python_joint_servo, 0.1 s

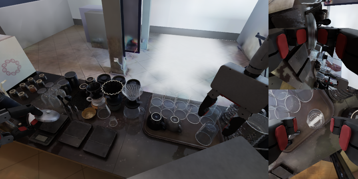R joints 74 72 65 105 -11 53 52, 351 -498 168, 1 -1 -100, -96 -27 -1, 106. L joints -109 -69 73 -90 -74 83 -33, 690 335 123, 55 -72 -41, 24 -34 91, 3. Torso joints 577. Base. Head -18 42. Camera 133 -18 702, 70 -23 -67, -31 -95 0
right.servo_j([1.290, 1.254, 1.143, 1.825, -0.196, 0.918, 0.907])
right.gripper.move(0.106)
left.servo_j([-1.898, -1.207, 1.282, -1.573, -1.288, 1.450, -0.567])
left.gripper.move(0.003)
torso.move(0.577)
base.move(0.000, 0.000, 0.000)
head.move(-0.313, 0.731)

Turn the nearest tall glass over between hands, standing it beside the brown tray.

right.servo_j([1.290, 1.250, 1.140, 1.837, -0.197, 0.904, 0.905])
left.servo_j([-1.895, -1.209, 1.282, -1.570, -1.284, 1.447, -0.560])
left.gripper.move(0.000)
base.move(0.000, 0.000, -0.001)
head.move(-0.312, 0.730)
